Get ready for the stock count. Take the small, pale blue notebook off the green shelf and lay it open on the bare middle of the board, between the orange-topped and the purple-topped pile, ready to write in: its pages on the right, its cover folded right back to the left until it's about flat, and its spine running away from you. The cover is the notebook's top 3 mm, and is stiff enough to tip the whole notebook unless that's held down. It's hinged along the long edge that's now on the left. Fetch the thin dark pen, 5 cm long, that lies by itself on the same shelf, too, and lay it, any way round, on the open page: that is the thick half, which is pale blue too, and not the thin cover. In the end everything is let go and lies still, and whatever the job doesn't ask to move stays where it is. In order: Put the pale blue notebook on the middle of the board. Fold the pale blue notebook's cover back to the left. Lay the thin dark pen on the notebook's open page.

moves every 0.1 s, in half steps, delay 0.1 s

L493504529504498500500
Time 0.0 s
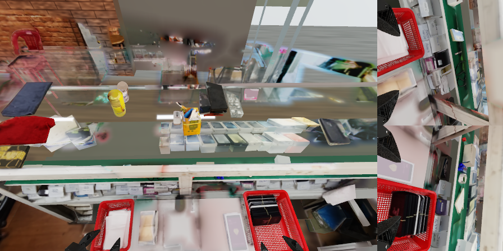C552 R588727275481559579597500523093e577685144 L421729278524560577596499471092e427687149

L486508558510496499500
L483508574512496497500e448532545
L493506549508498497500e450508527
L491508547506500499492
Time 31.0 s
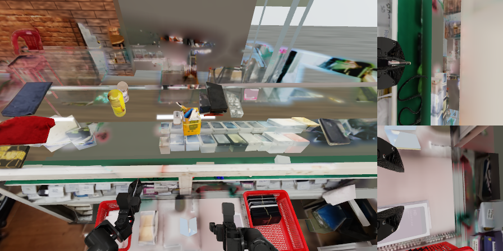C552 R542760293500591541600500498062e609703218 L434741339499535594600500502007e390698207

L525508425
L517506450e500496464
L530516461498502500500e515512470
L545522463
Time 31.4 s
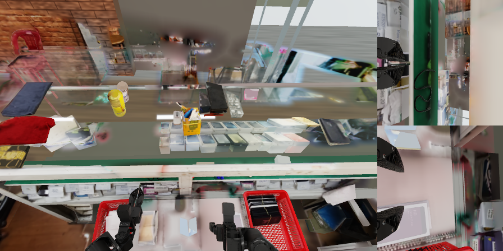C552 R542760293500591541600500498062e609703218 L438742328499535594600500501007e389697200

L558534454498502500500
L539524468
L541524472
L549526471500502498500
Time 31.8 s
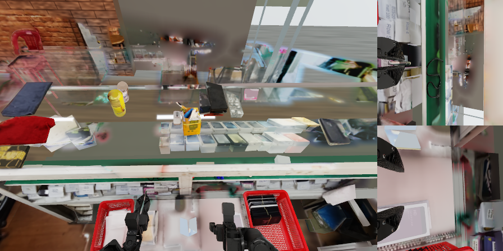C552 R542760293500591541600500498062e609703218 L447746322500535594600501500007e394701197

L562540462
L541530472
L544530474
L551530471500502500500e542526478
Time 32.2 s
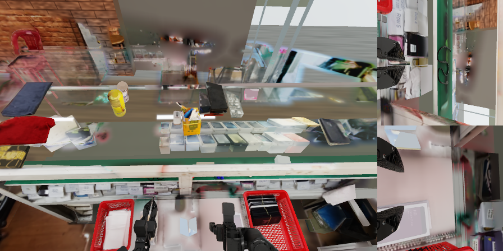C552 R542760293500591541600500498062e609703218 L456751316501535594600500499007e399705194

L565538463e548528475
L543530472
L546528475
L554528475
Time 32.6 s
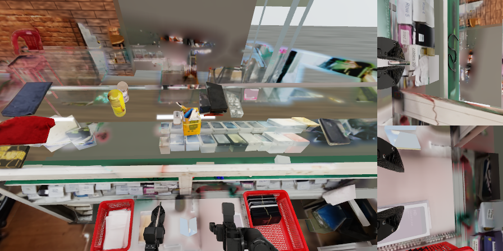C552 R542760293500591541600500498062e609703218 L466757311502534594600500498007e407709191

L567534469498502500500
L548524477
L548524479
L556526476
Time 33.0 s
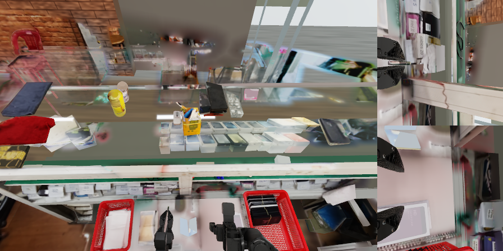C552 R542760293500591541600500498062e609703218 L475761307503535594600500497007e413712190

L569532469e557518484
L548524479e543512486
L548526477498502498500
L554528475
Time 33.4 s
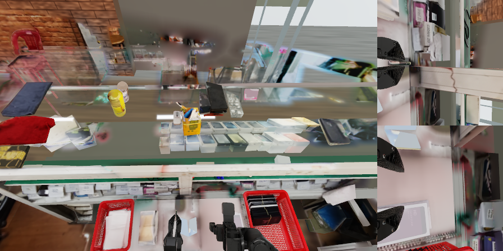C552 R542760293500591541600500498062e609703218 L486766303502534594600500497007e423716188

L567532469
L550524479
L546526481
L544526481
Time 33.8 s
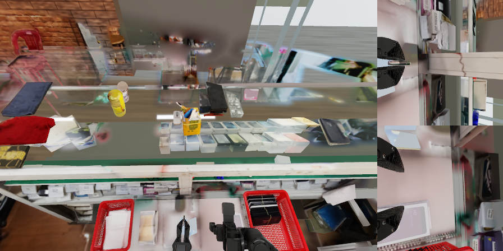C552 R542760293500591541600500498062e609703218 L497771298503535594600500497007e431718188

L548528477
L538524482e518508520
L525516487e502508524
L521514492
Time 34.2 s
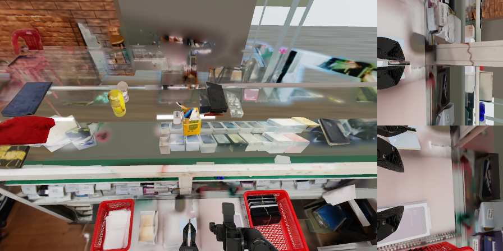C552 R542760293500591541600500498062e609703218 L504775295503535594600500497007e437720190

L517516492
L515516490
L511512493e498504518
L510510495e492504523
